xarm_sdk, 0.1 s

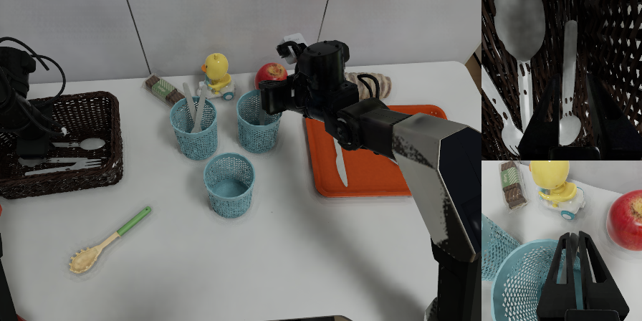R 502 -89 126, 72 51 -46, 48 -86 -20, 7. L 466 361 33, 24 6 -97, 97 -4 24, 21. Camera 30 -2 661, 49 -4 -87, -8 -100 0
right.set_servo_cartesian([501.8, -89.4, 126.1, -156.4, -59.5, 8.4])
right.set_gripper_position(61)
left.set_servo_cartesian([466.1, 360.9, 33.3, 166.3, -3.8, 88.3])
left.set_gripper_position(191)

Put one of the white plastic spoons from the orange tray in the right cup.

right.set_servo_cartesian([500.9, -86.8, 148.8, -156.8, -59.5, 9.2])
right.set_gripper_position(0)
left.set_servo_cartesian([466.1, 360.9, 33.4, 166.4, -3.9, 88.2])
left.set_gripper_position(182)
